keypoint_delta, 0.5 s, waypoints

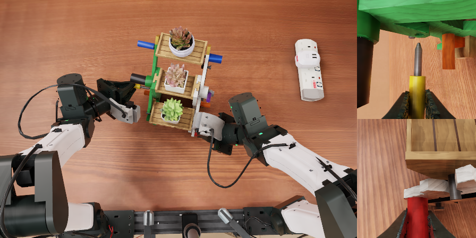R 60 825 212, -67 72 19, 21 -6 98, 17. L -144 778 338, 65 44 62, -10 86 -50, 13. Camera 880, -1 95 30, 100 1 0

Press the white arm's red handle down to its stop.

R500500500501500506499500494 L511500499498491508496513495
